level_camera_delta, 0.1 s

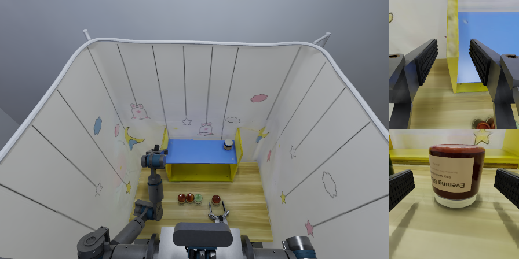R 172 1417 446, -16 11 98, 99 1 16, 92. L -205 1036 657, 6 76 65, 100 -4 -4, 41. Camera 1449, 1 78 63, 100 -1 0

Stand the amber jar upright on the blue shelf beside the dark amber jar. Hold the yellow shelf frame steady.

R498501513499500500497 L499502501500500500497
